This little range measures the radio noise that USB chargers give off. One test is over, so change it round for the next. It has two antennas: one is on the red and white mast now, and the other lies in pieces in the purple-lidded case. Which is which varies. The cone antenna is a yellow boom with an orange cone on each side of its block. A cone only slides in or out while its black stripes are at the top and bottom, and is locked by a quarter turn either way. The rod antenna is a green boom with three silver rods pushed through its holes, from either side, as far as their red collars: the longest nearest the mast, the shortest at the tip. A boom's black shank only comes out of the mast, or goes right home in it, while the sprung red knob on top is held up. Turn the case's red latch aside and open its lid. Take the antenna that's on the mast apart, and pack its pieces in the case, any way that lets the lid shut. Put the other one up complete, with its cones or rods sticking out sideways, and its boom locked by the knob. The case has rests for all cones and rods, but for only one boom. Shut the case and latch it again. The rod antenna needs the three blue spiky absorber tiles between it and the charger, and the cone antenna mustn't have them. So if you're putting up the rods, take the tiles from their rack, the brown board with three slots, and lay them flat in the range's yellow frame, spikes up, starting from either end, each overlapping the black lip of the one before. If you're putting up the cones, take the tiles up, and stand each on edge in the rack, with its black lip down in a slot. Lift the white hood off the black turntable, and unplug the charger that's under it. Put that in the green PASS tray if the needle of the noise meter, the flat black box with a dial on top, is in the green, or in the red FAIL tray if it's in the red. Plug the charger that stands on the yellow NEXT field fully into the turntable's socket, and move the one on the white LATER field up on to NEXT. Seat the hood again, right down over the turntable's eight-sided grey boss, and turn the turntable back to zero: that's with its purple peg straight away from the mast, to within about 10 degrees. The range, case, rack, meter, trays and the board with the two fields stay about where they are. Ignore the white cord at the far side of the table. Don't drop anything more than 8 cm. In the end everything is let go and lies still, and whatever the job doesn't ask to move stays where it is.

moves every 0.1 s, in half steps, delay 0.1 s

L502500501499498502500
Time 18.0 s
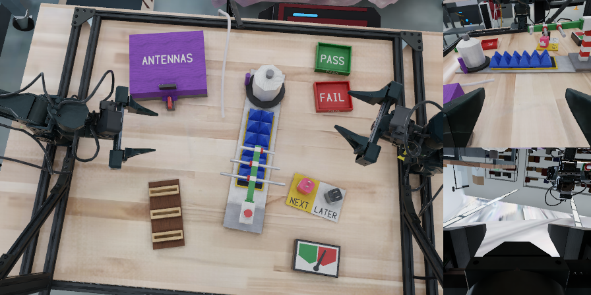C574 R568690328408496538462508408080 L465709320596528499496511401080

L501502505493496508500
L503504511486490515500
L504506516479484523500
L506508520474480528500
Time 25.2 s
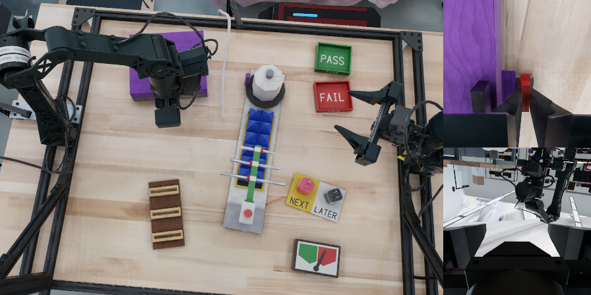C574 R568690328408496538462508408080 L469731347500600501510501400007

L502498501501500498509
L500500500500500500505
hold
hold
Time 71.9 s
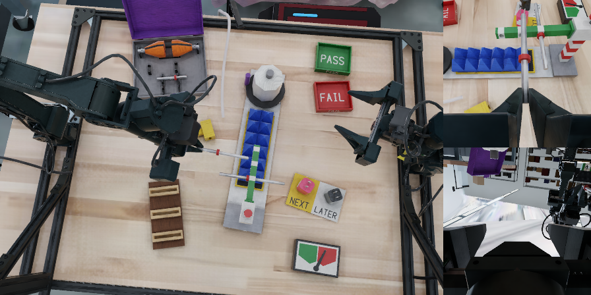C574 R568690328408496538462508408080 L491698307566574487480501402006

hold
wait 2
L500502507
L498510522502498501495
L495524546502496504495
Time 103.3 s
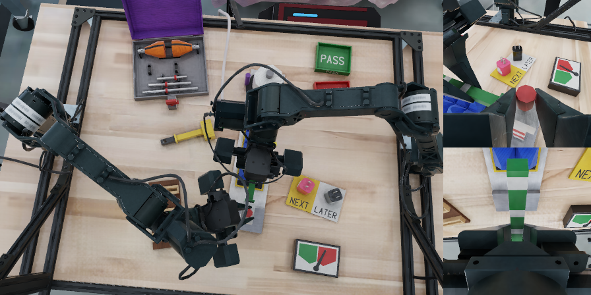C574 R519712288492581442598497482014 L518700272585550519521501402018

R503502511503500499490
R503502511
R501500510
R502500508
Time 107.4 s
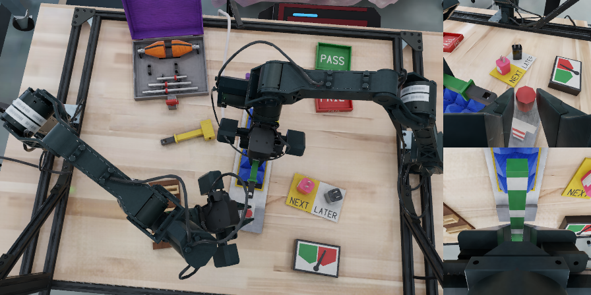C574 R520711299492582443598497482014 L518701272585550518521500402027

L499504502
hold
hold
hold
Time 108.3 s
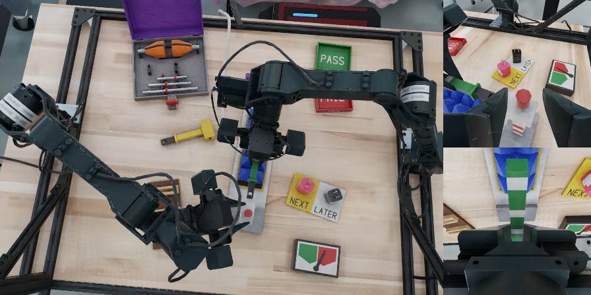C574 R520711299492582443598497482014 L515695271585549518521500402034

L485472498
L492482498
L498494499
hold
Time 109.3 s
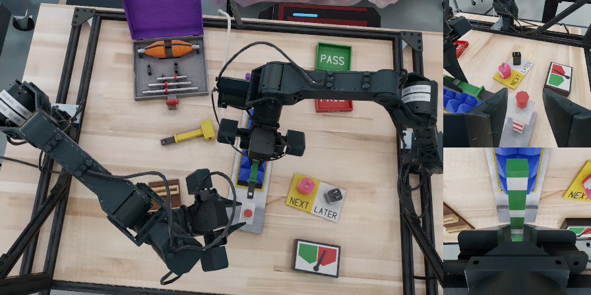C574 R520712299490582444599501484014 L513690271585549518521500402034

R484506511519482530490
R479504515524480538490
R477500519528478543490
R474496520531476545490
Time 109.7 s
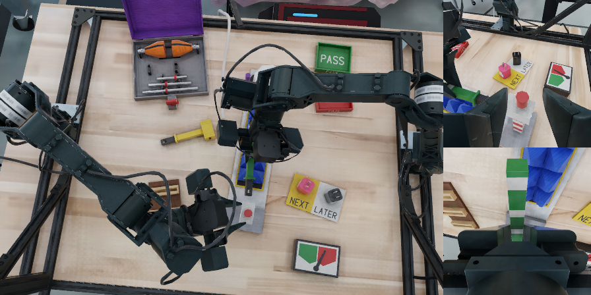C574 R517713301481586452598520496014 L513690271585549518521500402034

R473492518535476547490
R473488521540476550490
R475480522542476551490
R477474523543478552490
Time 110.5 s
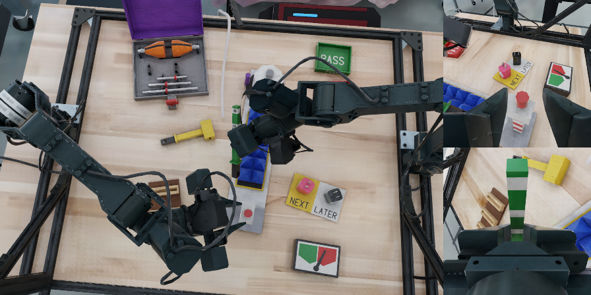C574 R508703309432572486557563553014 L513690271585549518521500402034

R500452519543492540490
R504454516541494536490
R510456515538498534490
R512460512534500530490
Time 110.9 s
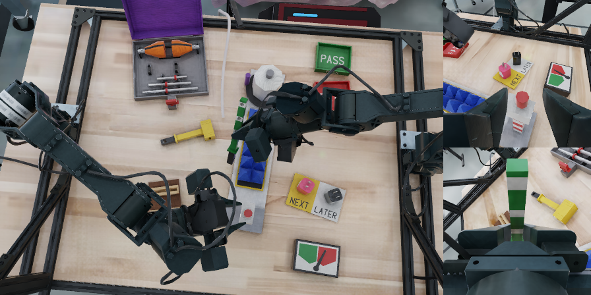C574 R508694312416554500536557574014 L513690271585549518521500402034

R513464510528500524490
R514470508522500518490
R510480506515500514490
R505488503509502508490
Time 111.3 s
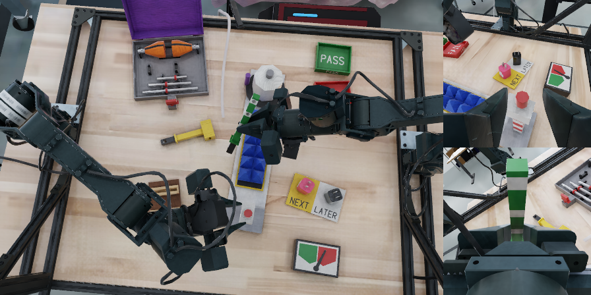C574 R510687314408539508527548583014 L513690271585549518521500402034

R502494501504502505490
hold
hold
hold
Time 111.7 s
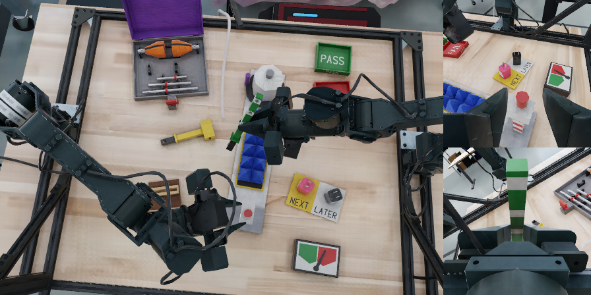C574 R511686314407536510527546585014 L513690271585549518521500402034

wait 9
L500500507
L500496523495502501500
L499490544488504504500
L497484563481508505500
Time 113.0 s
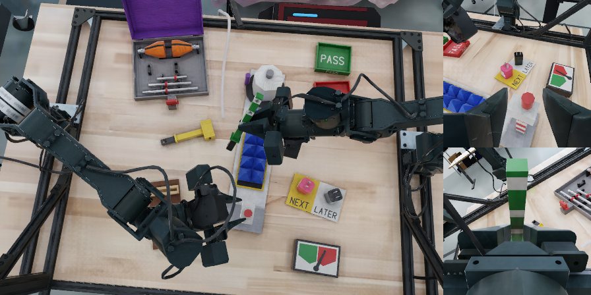C574 R511686314407536510527546585014 L513689274585550517521498402034

L491482576476510502500
L482480585475510499500
L472476586474512496500
L461474584474514493500
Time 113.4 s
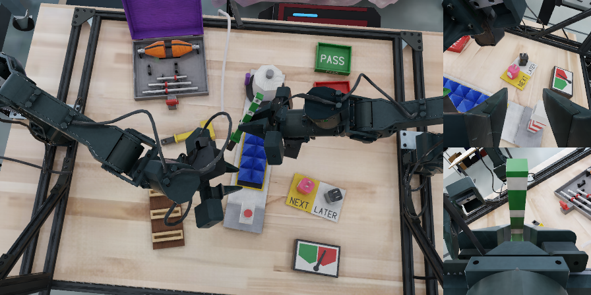C574 R511686314407536510527546585014 L510685290585553503515481403034

L453476579474516489500
L445480567477516488500
L444482555480516486500
L446484542486516485500
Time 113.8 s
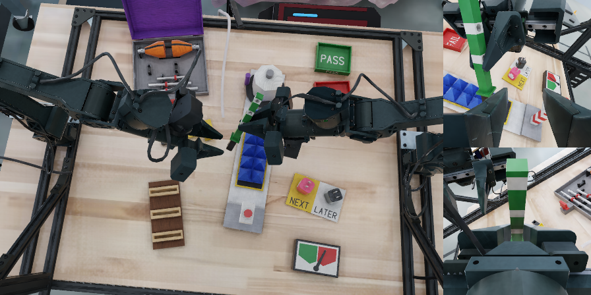C574 R511686314407536510527546585014 L501680305588546486504463407034

L452490529489514487500
L462494521495510490500
L477496512497506493500
L491498504
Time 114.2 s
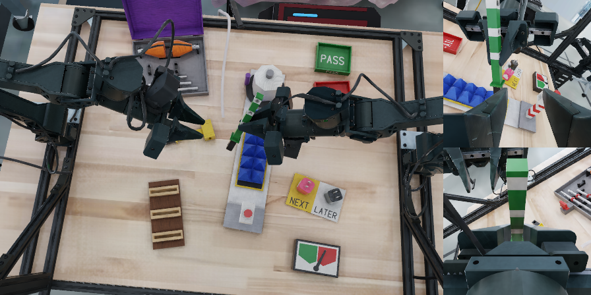C574 R511686314407536510527546585014 L493678311590537476494456410034

hold
hold
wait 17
L504504500
L515510502498502496500
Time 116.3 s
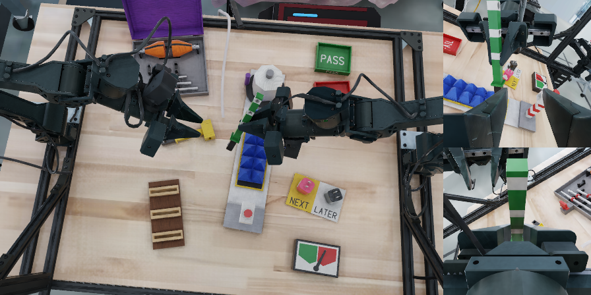C574 R511686314407536510527546585014 L492678312590536475493456411034

L530522504497506493500
L539530509495508492500
L543536514496508491500
L539540517497508489500
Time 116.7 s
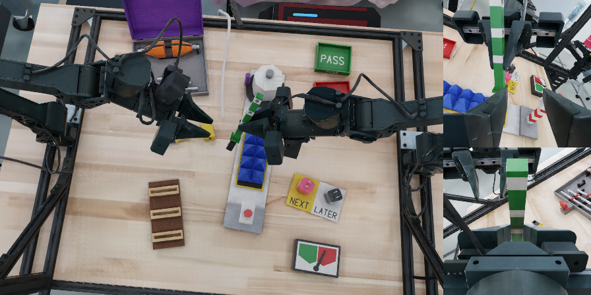C574 R511686314407536510527546585014 L498682313590531471488454412034

L532540517497508489500
L522536518497508489500
L515530514498506492500
L508520510500504496500
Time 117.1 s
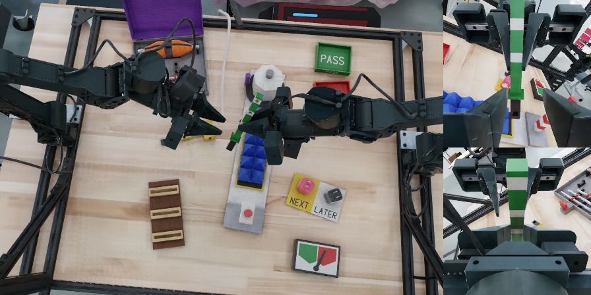C574 R511686314407536510527546585014 L504689316591524465479453414034

L502510504
hold
hold
hold
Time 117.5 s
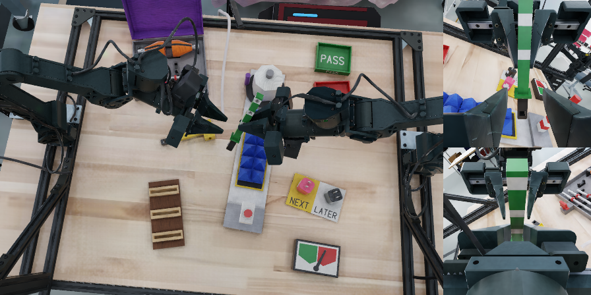C574 R511686314407536510527546585014 L504691317591522464478453414034

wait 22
L508500495
L513504494
L516504493
L515502495
L513502494
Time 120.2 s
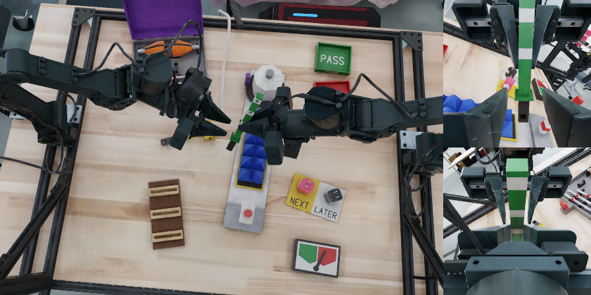C574 R511686314407536510527546585014 L506692316590523464478454414034

L513502494
L511502497
L509500496
L509500496
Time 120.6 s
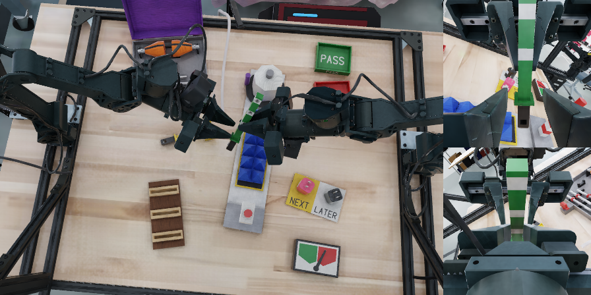C574 R511686314407536510527546585014 L509693315590523464477454414034

L509502496
L509502496498502499500
L509500496
L509500496
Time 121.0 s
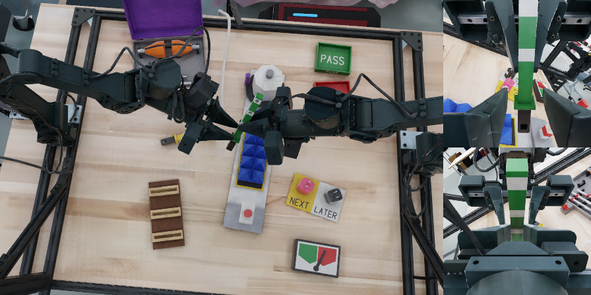C574 R511686314407536510527546585014 L511693314590522463477453415034

L509500496
L509504496
L509504496
L509502496
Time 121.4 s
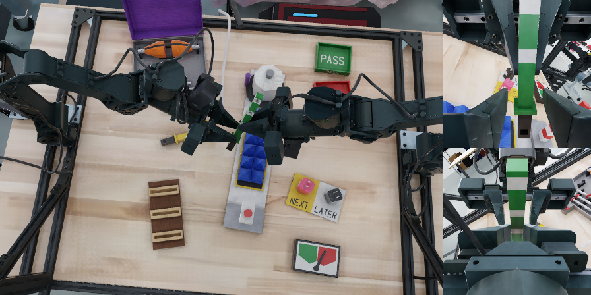C574 R511686314407536510527546585014 L512694314590522463476453415034

L505500499500500500466
L501498498501500498466
L500500500500500500479
L500500500500500500488
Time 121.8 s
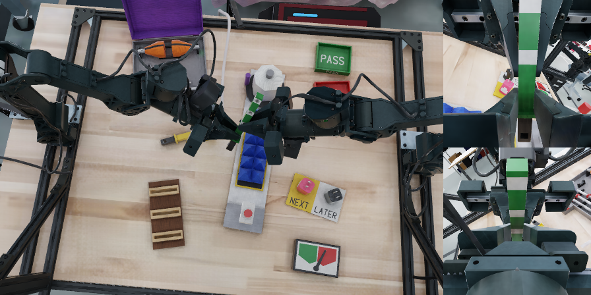C574 R511686314407536510527546585014 L513694313590522463476453415014

L500500500500500500488
L502500501500500500488
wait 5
R500498500500500500520
R500500500500498500520
R507498500500500500540
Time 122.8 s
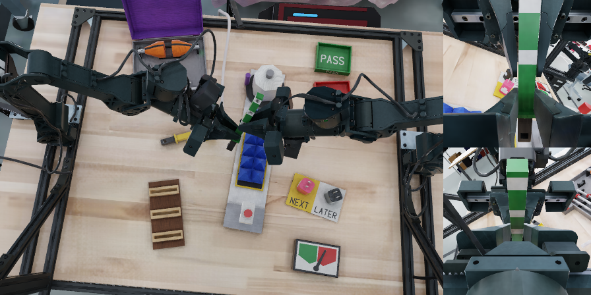C574 R511686314407536510527546585023 L513694313590522463476453415014

R516496500500500500540
R518494497500500500538
R517496499501500498520
R514496499501500498507
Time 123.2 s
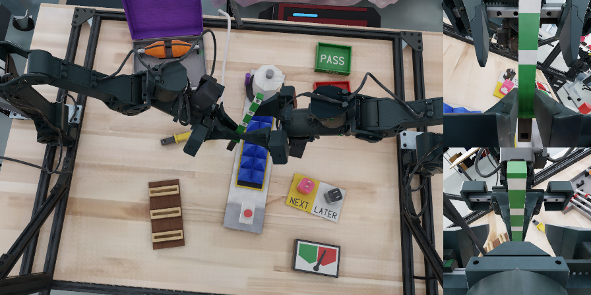C574 R513685314407536510527546585075 L513694313590522463476453415014

R513496498
R513498498
R512498500
R510498499
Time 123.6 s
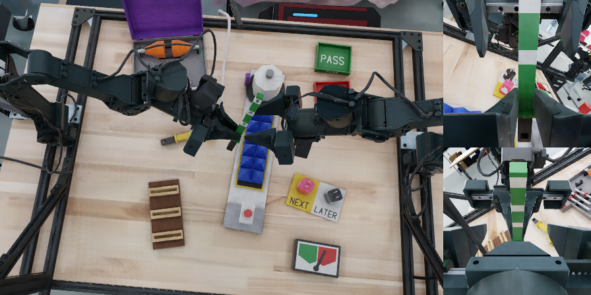C574 R515684314407536510527546585078 L513694313590522463476453415014

R510496499
R510498499
R510500499
R510500499
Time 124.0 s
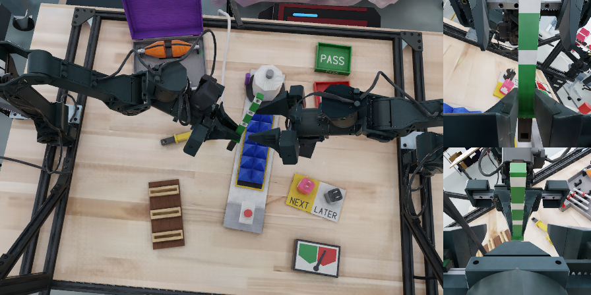C574 R517684314407536510527546585078 L513694313590522463476453415014

R509496501
R510498499
R510498499
R510500499
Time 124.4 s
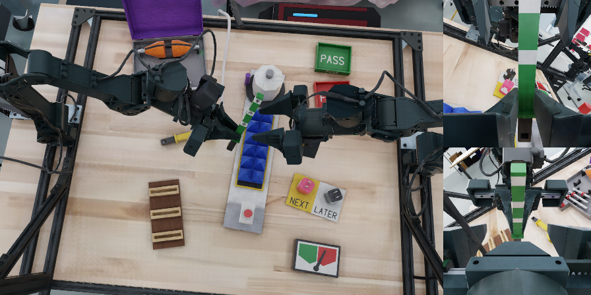C574 R519683313407536510527546585078 L513694313590522463476453415014

R507500500
R503502502
hold
hold
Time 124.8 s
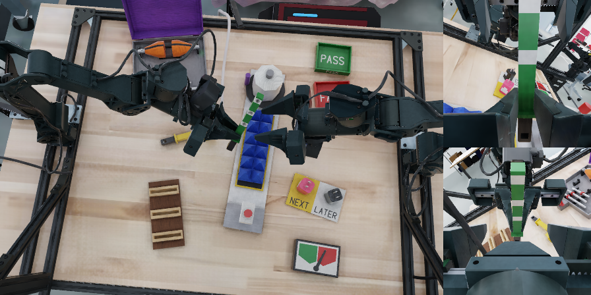C574 R520683313407536510527546585078 L513694313590522463476453415014

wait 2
L501500503502498501490
L500508512504496505490
L501518526508492510490
L502528543511488513490
L499536553515486518490
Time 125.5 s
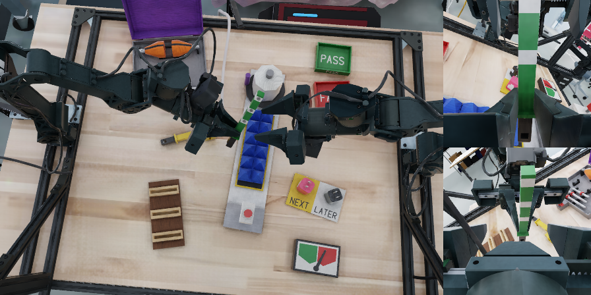C574 R520683313407536510527546585078 L513696316590526466480454413014

L493542566519484523490
L486548573521484527490
L477552577522484530490
L467554578522486534490
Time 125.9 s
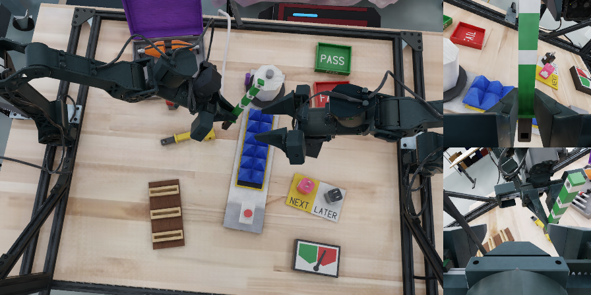C574 R520683313407536510527546585078 L511706330587546481498465406014

L457552579522486537490
L445550579522488541490
L437546574519490542490
L429542567517492541490
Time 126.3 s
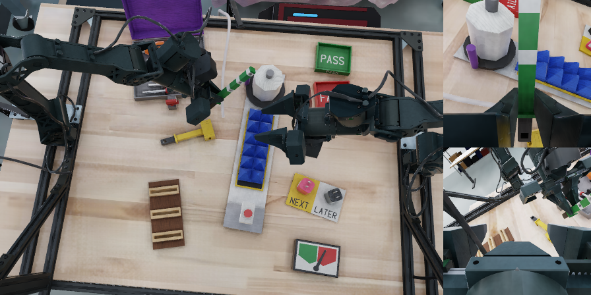C574 R520683313407536510527546585078 L501715346572569496513481403014

L426534561516496540490
L424528552513498540490
L425522543508500537490
L428518534505500534490
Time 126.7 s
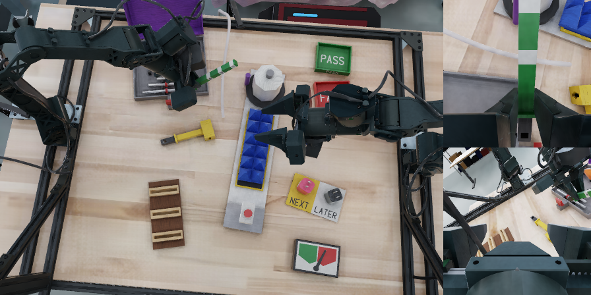C574 R520683313407536510527546585079 L486721357551586505518495402014

L438512526504502528490
L447508517503502523490
L461504514503502518490
L477502507501500510490
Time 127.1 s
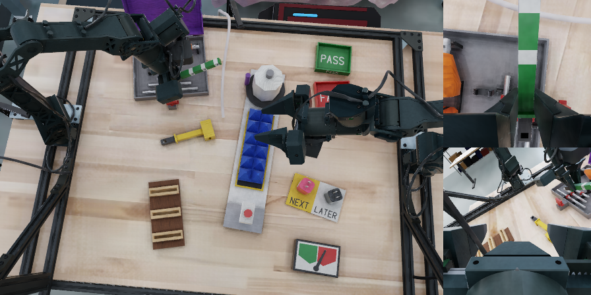C574 R520683313407536510527546585079 L475723362535593507518501402014

L492500502
hold
hold
hold
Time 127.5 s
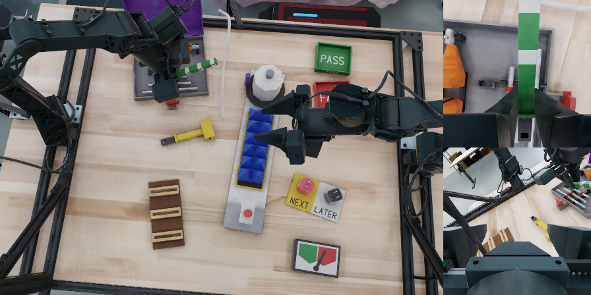C574 R520683313407536510527546585079 L473723363531595507517502402014

hold
L492506509500502507490
L476518528500504523490
L457528549498506538490
L443532556494508548490
L442530549492510544490
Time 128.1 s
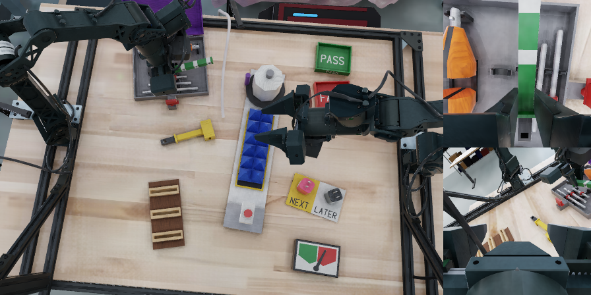C574 R520683313407536510527546585079 L467727369514599505514503401014

L457520533493508531490
L482508515496504514490
hold
hold
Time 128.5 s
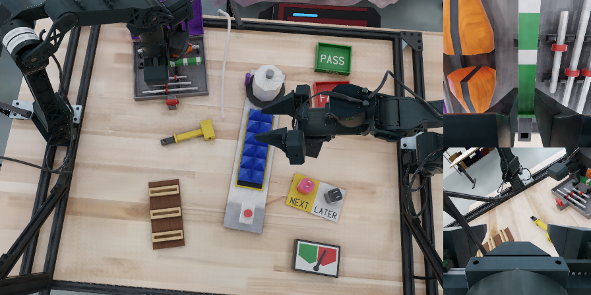C574 R520683313407536510527546585079 L460730375496600501509501400014

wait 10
L500504500
L499508497
L499510497
L498510499
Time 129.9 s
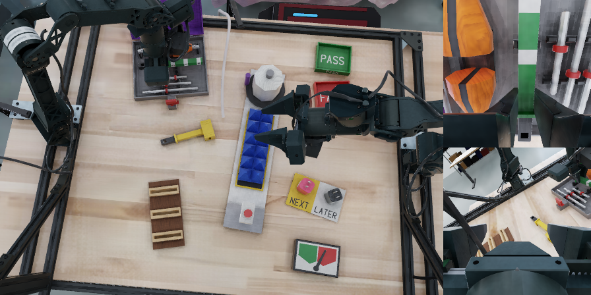C574 R520683313407536510527546585079 L460731375496600501509501400014

L500508500
L500508500
L500510500
L500510500
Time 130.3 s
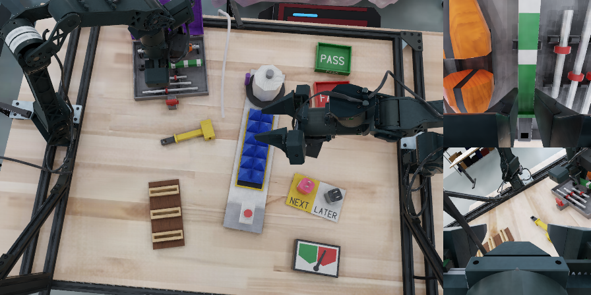C574 R520683313407536510527546585079 L460733374496600501509501400014

L500510500
L500504500
hold
hold
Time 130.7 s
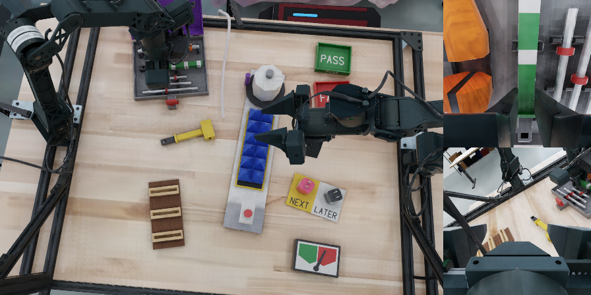C574 R520683313407536510527546585079 L460735374496600501509501400014

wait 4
L500500500500502500514
L501500498500502500514
L498462499500500500540
L497424498500500500540
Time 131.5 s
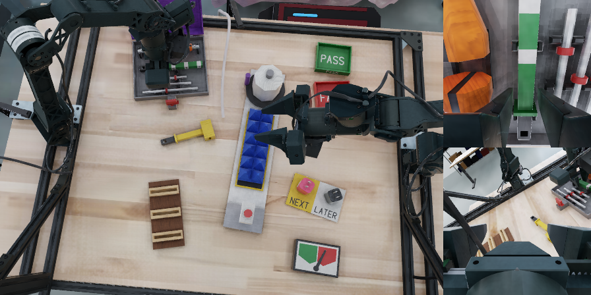C574 R520683313407536510527546585079 L460734374496600501508501400024

L498442499500500500540
L500482500500500500525
L500502500500500500512
hold
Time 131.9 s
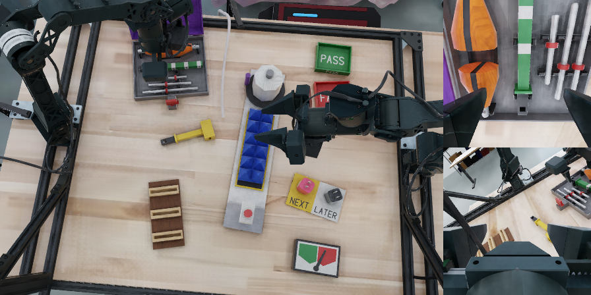C574 R520683313407536510527546585079 L460725375496600501508501400076

hold
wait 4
R505496499
R518484497
R537472497
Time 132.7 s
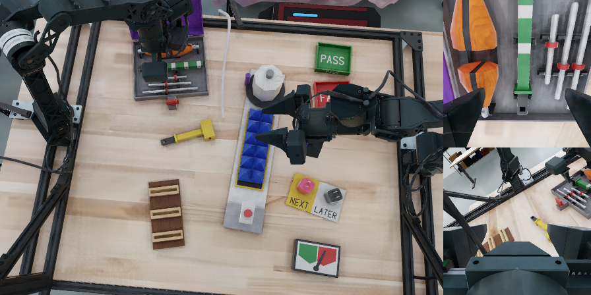C574 R521682313407536510527546585079 L460725374496600501508501400079

R557464495
R573458491
R588458490
R601462488
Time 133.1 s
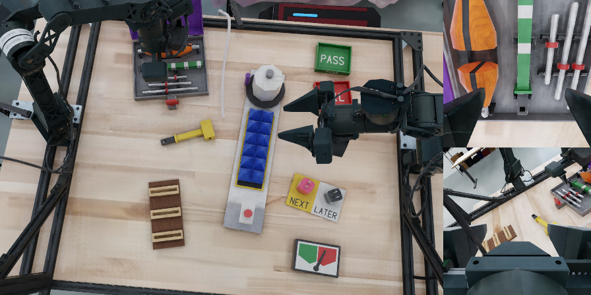C574 R531675312407536509526546585079 L460725374496600501508501400079

R608472491
R611482490499500497500
R610492492
R603500492
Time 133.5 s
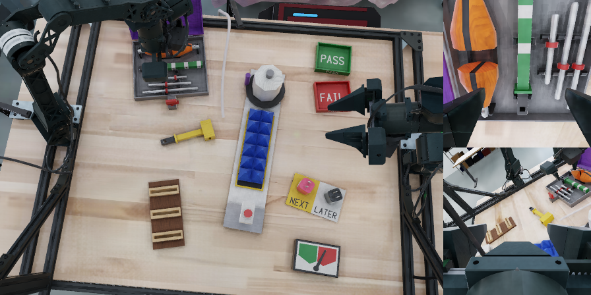C574 R555669310407536509527545585079 L460725374496600501508501400079

R592506495
R576512497
R556512496
R532510498
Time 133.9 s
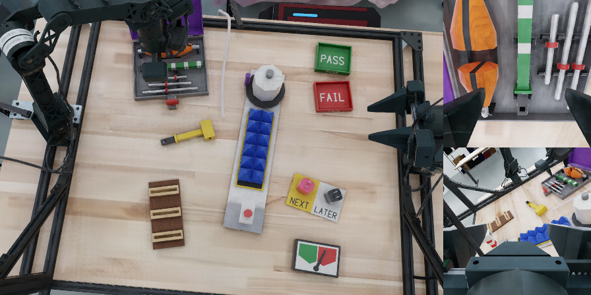C574 R573668309407535510526546585079 L460725374496600501508501400079

R513502501
hold
hold
hold
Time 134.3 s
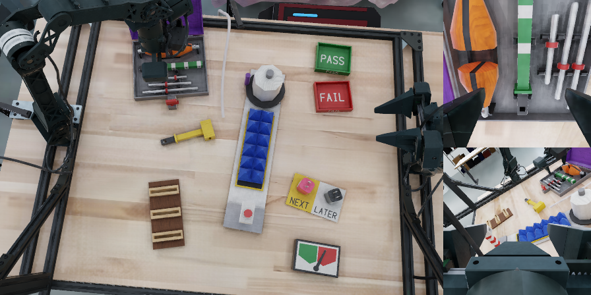C574 R576669309407535510526546585079 L460725374496600501508501400079

hold
L503498499498498499500
L513496498499494497500
L524494496499490497500
L533490492498486499500
L545484487498482499500
L553482483498478496500
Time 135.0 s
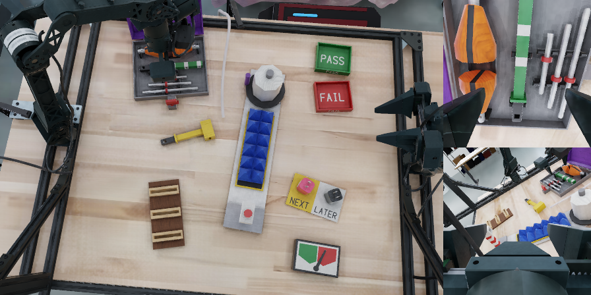C574 R576669309407535510526546585079 L465723373498600500516501401079

L560482478498476496500
L568480473496472495500
L572478466495470497500
L571478459495468497500
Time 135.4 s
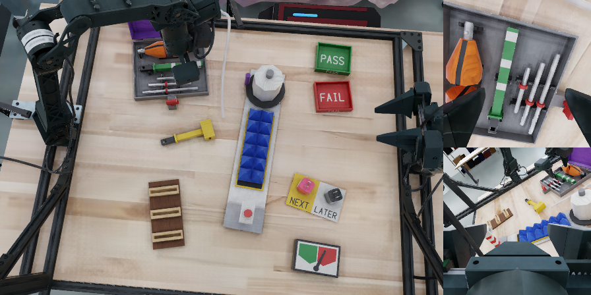C574 R576669309407535510526546585079 L478719369500600498533499406079

L573478453495468497500
L571480447492466498500
L570480442492464498500
L565480439491464499500
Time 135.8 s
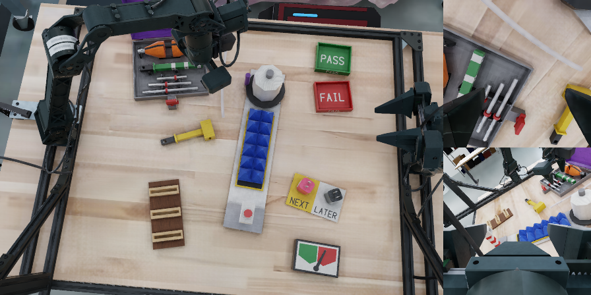C574 R576669309407535510526546585079 L492715359502600495554495416079

L560482436491466499500
L555484433491468499500
L547486433492470502500
L542488434492472502500
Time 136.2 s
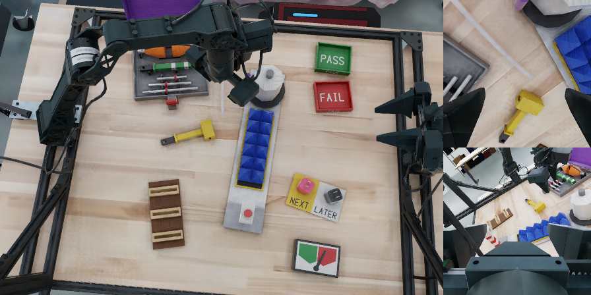C574 R576669309407535510526546585079 L504712346503600491572492431079

L535490437493474503500
L530490443493476503500
L523494451493480503500
L518496459495484501500
